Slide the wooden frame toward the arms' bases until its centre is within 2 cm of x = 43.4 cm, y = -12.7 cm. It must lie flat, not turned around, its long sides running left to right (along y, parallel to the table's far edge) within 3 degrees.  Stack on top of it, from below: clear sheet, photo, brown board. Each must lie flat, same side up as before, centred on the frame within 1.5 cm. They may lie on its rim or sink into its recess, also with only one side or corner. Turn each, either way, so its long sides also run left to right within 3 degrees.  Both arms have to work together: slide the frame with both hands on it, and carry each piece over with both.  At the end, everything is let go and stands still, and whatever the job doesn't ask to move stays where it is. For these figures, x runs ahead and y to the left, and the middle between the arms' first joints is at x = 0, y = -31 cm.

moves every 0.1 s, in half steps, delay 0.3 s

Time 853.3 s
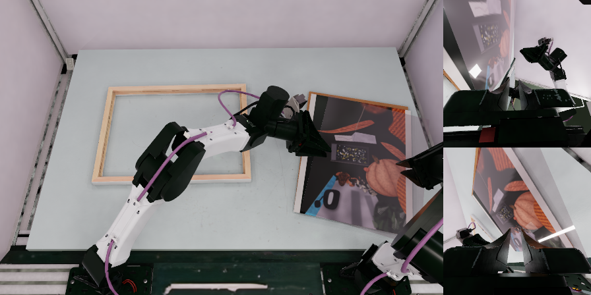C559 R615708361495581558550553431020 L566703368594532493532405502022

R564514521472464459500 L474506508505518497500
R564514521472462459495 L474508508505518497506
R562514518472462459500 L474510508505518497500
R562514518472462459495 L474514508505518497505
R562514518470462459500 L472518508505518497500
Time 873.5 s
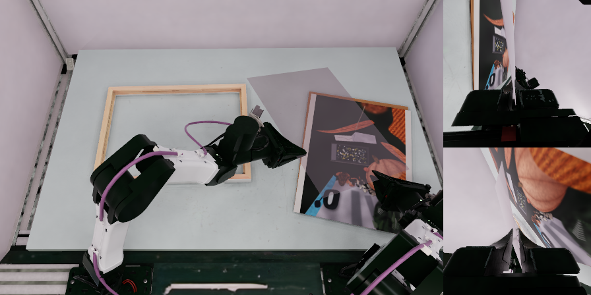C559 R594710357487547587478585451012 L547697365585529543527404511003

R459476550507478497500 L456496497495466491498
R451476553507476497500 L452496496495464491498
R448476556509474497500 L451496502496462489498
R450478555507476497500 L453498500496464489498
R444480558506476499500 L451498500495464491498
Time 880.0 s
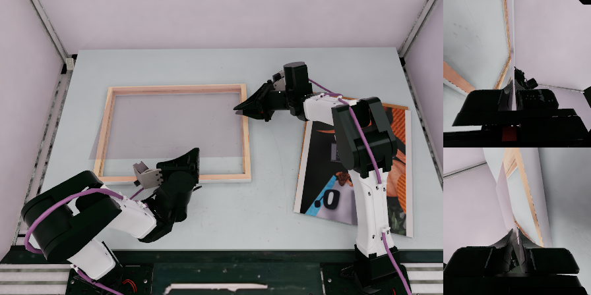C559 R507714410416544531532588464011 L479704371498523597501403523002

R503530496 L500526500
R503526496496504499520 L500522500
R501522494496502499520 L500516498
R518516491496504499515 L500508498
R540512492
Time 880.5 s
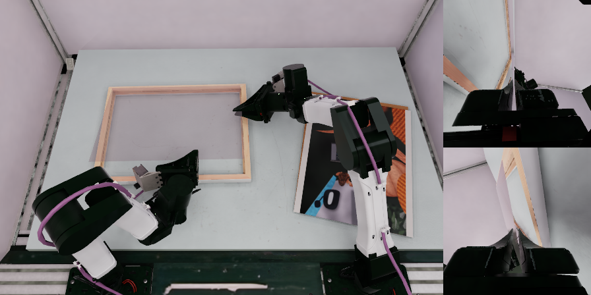C559 R506715410416543532532588465016 L478707371497521598500402521002

R569508487498508500500 L506488501497504495519
R589494486502508500500 L505476505497504495519
R594454495508510499500 L507466505495504493537
R591430499509512495500 L513460508495504491522
R567428501511510494500 L514470510493504493515
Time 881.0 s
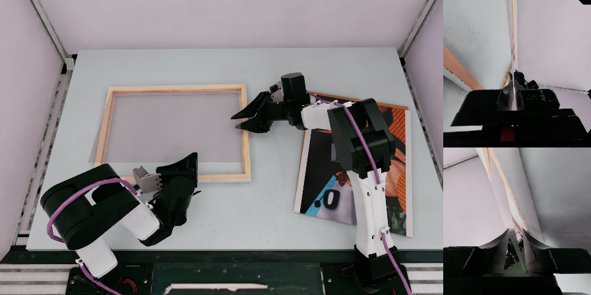C559 R507719403414544526533586461030 L477708370496523597504403523011

R570438491506516487500 L517488509489508492500
R581462479501524482500 L517506507485514491500
R598492473492534474500 L517514505482516489500
R606506483493540468500 L521514506482518489500
R607512491495544467500 L524512504480520487500
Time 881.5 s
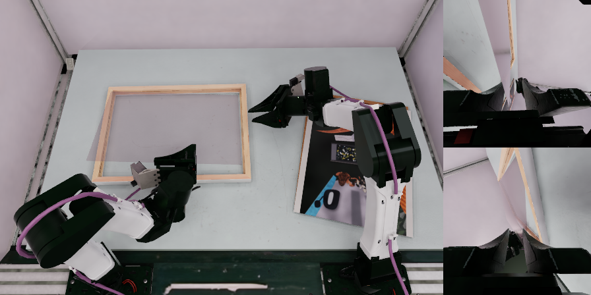C559 R519707400415543531531588463030 L477705371497527596506404527040

R605518491494544465500 L528510505480520485500
R607520487494546463496 L528508505482520485500
R607520487494546463500 L530506505482520485500
R610520486492546462495 L528506505482520487500
R612520486492546462500 L527506507482522487500
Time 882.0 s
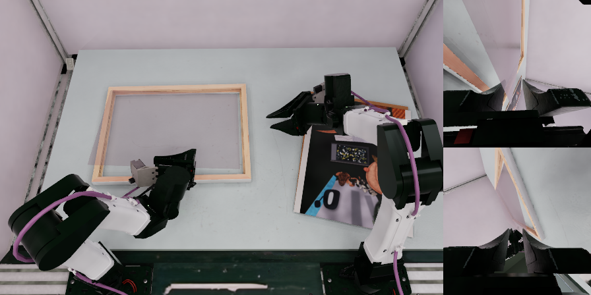C559 R532705394427554542534582454030 L477711370503538592510408537040

R614524484490546462500 L528506503484522489500
R615526478488544460500 L530504501484522489500
R616526474486544459500 L531502485487520492500
R616526472484544459500 L530500468487518492500
R619528469484544459500 L526494452491514490500
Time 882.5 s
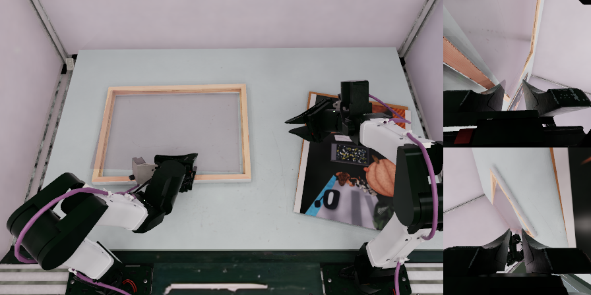C559 R546704389448567553537574444026 L477717369512550586513413548040

R619530467482544459500 L520488438496510489500
R615530466482542461495 L528464442496514489500
R609528467484538463495 L529440458495512491500
R598528469483534467500 L526426478495512491500
R603528464483536465500 L550444490493524493500
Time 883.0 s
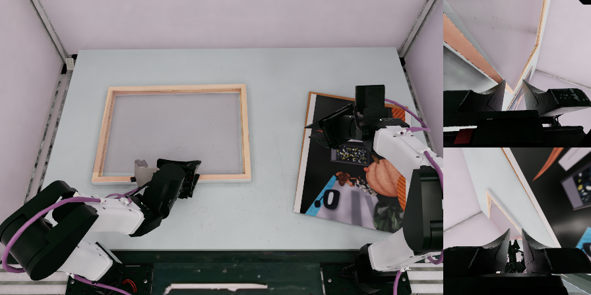C559 R560704384470576557537565433024 L480717362520552583517415550040

R610528461482538463500 L569474497491538494500
R617528456480540458500 L587502498490552498500
R621526455480542458500 L597502500492560497500
R624530451477542458495 L604484507500562490500
R624530449477542458495 L611464512503564482500
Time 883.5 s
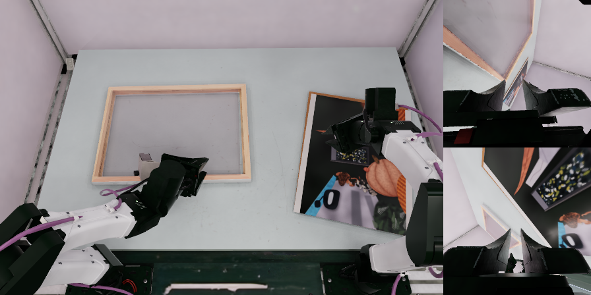C559 R571705380489582556535556425021 L488709360531553579523415548040

R626530446475540455495 L615458513505566481500
R624526445475540455500 L614458511505566481500
R625522443475540455500 L610460506505566483500
R625520441475540453500 L607464503505568483500
R625518441475540453500 L603468503503568482500
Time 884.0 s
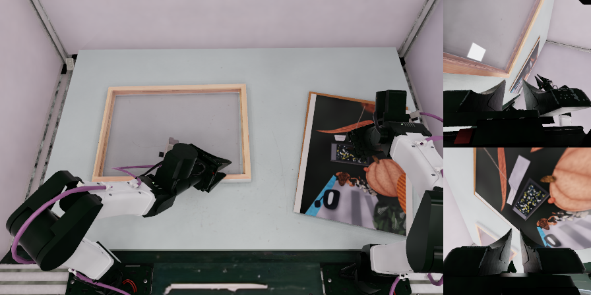C559 R584707375509587549530544416016 L501712363552556564537417542040

R625516441475538453500 L601474502503566484500
R626518438475538453500 L598480498500566486500
R624520435473538453500 L594484493500566488500
R624528433469538454495 L591490491498568489500
R623536429465536454495 L587494486496568489500
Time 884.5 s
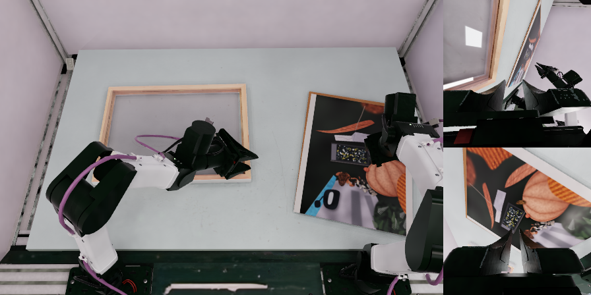C559 R599709369532587538522532408016 L519711367573552543545415526040

R624542425463536455495 L584504483493568491500
R618540426463534455500 L577510478491566492500
R597526439470528461500 L553506474491552494500
R588520447474524463500 L544506469489546494500
R581516448477522466500 L538502466489542494500
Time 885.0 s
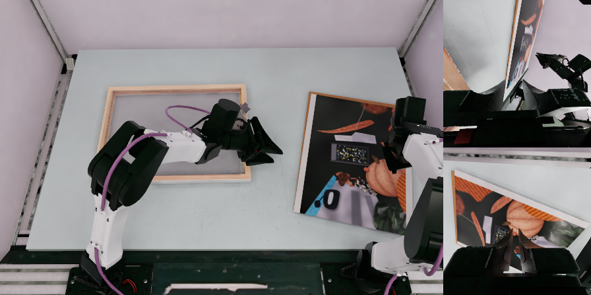C559 R615714362552583519510517402010 L538714372586549515548413506040

R579516448477522468500 L543500471491540492500
R575516448477520470500 L539500470491538492500
R567512450478518472500 L530496464489534494500
R560510453478518472500 L526492466489530494500
R556508453480516474500 L524488467489526494500
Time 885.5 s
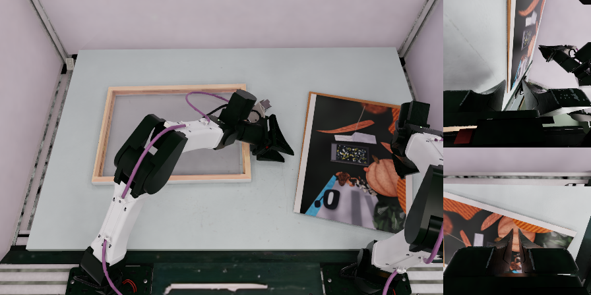C559 R623717359561578510504510401010 L545719373587549499549413496040

R554510454480518474500 L523488469489524494500
R554508452480518476500 L523490471489524494500
R554508452480518476500 L523490471489524494500
R550506454479516478500 L517486470487520494500
R546502457483514479500 L511482467487518494500
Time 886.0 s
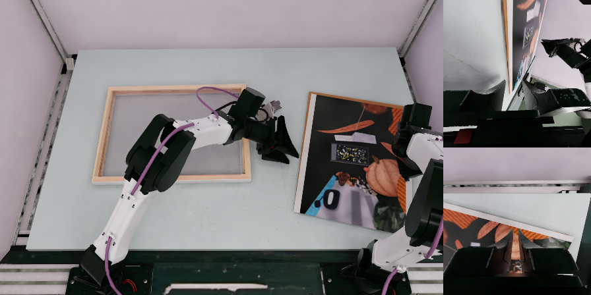C559 R627718358565576507501507400010 L548721373587549492548413492040

R539502458483512481500 L509478467487514494500
R537502459483512481500 L511476471489514492500
R535502457483512483500 L510476473489512492500
R535502457483512483500 L510476473489512492500
R533502461485512483500 L510478475489512492500
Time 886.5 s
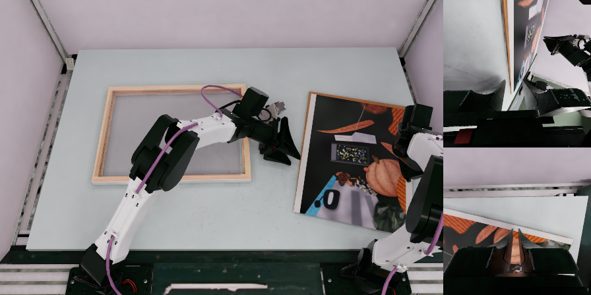C559 R629719358567574504500506400010 L549722373586549488549413491040

R525498470486508486500 L507484481491508494500
R517494483492506489500 L502492488492504497500
R512492490495504491500 L499498496
R507494493497502495500
R503496496 L498502502
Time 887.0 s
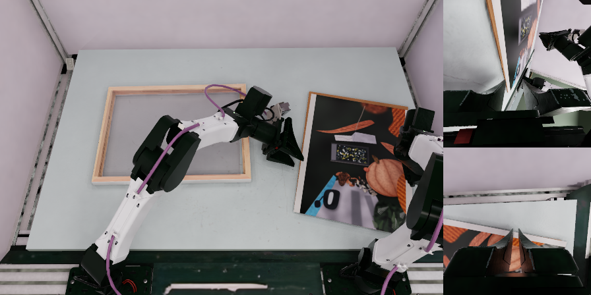C559 R632720353570571497496500400010 L551719370587546481545411490040

L498504502
L497504504
L497504504
L498504502
L498504502
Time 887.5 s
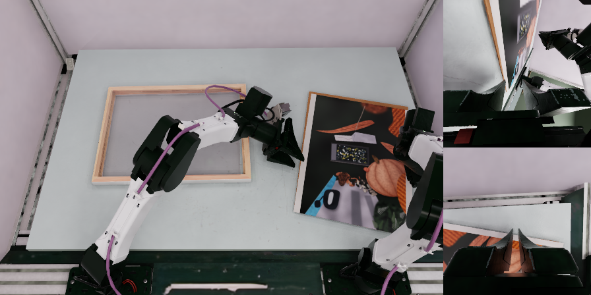C559 R633719352573568495494499400010 L551719369587545480544411492040

L498504502
R499498504 L498504502
R499498504 L498504502
R499498504 L498504502
R499510504 L500516502
R502522502 L502526502
R502532502 L506536503
R500542500 L508542503502500500500
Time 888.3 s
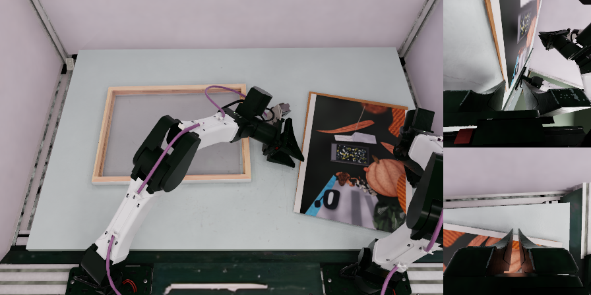C559 R633719352573569494494498400010 L551719369587545480544411493040

R498540498 L508538503
R498532500 L508528503
R491522505 L508518503
R485516508 L506518503
R468514511 L506518501
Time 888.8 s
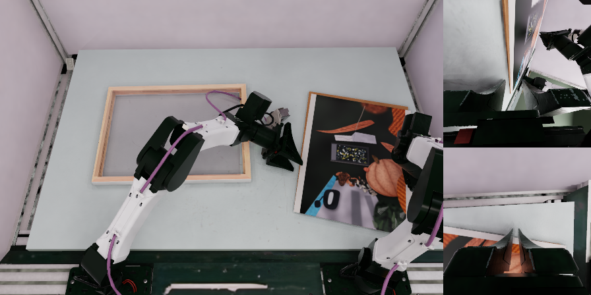C559 R634724351572569494494497400010 L551724369587545479545411494040

R455514515 L504518501
R444512517 L504518501
R445508515 L504518501
R449508514504506503500 L502518500
R451512512503504505500 L502516498
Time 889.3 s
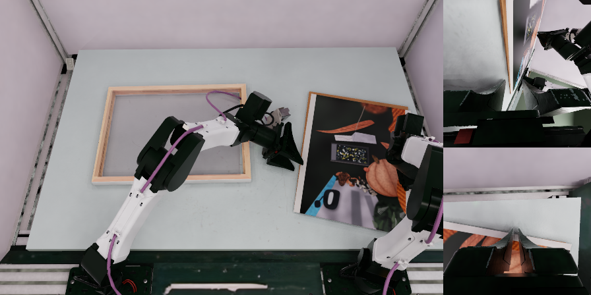C559 R630725353573568495496498400010 L551724369588544479543410493040

R465512506503504507500 L500516498
R476512500501504506500 L500516498
R480512499501502508500 L498504500
R480512501501500508500 L496492499
R480514501499500508500 L496482501499502496500
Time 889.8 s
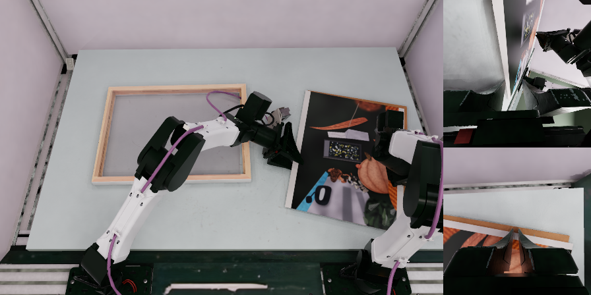C559 R625725356575566495494499400010 L552724369588543479542410492040

R480512501499500508500 L495476503496502487500
R482512499499500508500 L495468505493502479500
R484512499501498508500 L495460507493502470500
R486512500501498508500 L495444507489504466495
R488512498499498506500 L495428505490506462495
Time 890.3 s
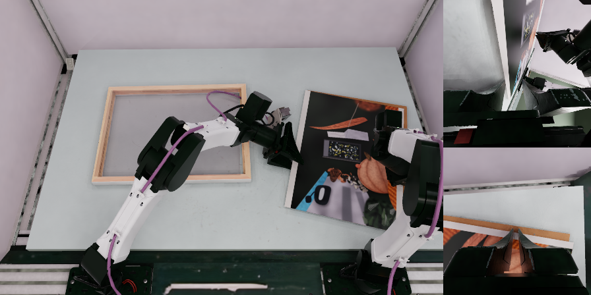C559 R625725356575566494493499400010 L552724370588542480542409492040

R490512498499498506500 L498410502490506460493
R490510498499498506500 L500390502493506456500
R492510497499498506500 L511398498496508461500
R492510497499498506500 L518412491499510469500
R492510497 L523432482502510478500
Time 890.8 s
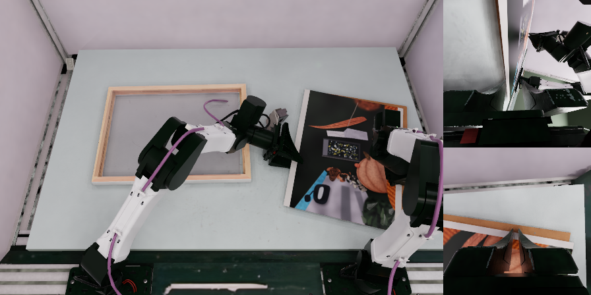C559 R624725356575566494493500400010 L552723370593530480531405498035

R494510497 L529448472501512484500
R494510497 L524454476505512493479
R494508497 L514456488508510501479
R495486495 L503454505510506500473
R495462495 L496454512509504495486
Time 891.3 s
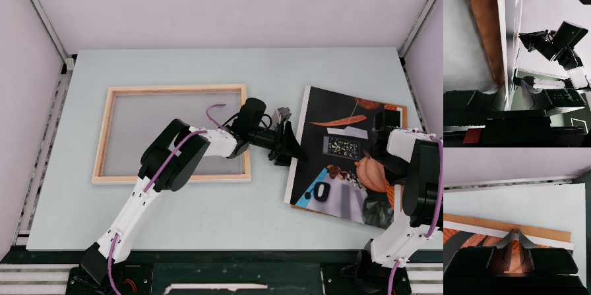C559 R624725356574567494493500400010 L557720367595522478523403502027

R493432493505498507500 L494450509507504493494
R493406491509498510500 L491462505
R501380492515498505500 L491468505
R518388499515500494500 L491468505
R525384494517500493500 L491458507
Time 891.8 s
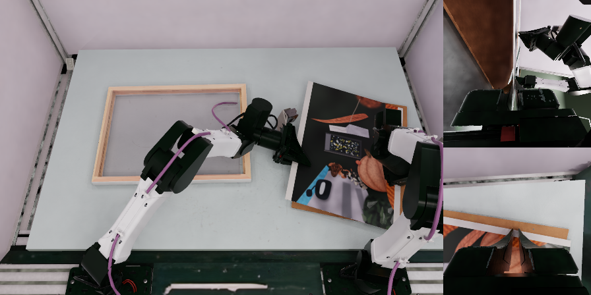C559 R620723354568573495494499400010 L558718367595522477522402497003

R527386484519500495500 L490446509
R528376480525502498500 L492440511
R528380480536500500506 L494432513
R524398478542500505507 L495424517
R519428473543498509509 L494412521
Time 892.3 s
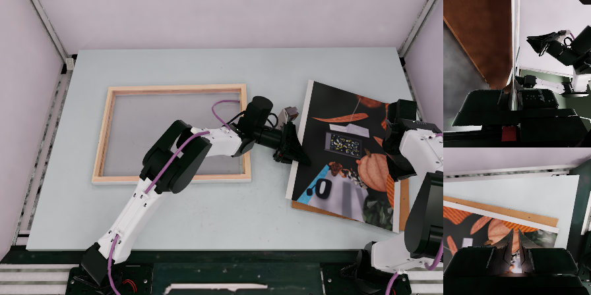C559 R616711354560580504497507400010 L558717367594523476522403496002

R513456468541496511505 L494404525
R511474471542494513506 L494410521499492496499
R511474480547494512500 L497418516501484494499
R512470486551494510507 L503424509503470494499
R512466490553494509505 L510430502503458494499
